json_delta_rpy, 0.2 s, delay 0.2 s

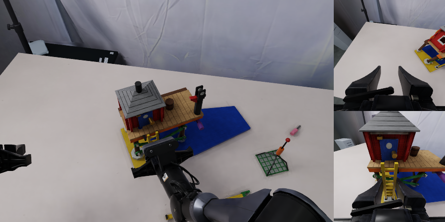R 332 36 109, 79 48 -38, 52 -85 0, 29. L 210 347 215, 70 11 -70, 16 -99 0, 45. Camera -16 -55 734, 60 10 -79, 16 -99 0

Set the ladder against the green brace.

{"right": {"position": {"x": -0.8, "y": 0.7, "z": -2.1}, "grip": 0.00}, "left": {"grip": 0.46}}
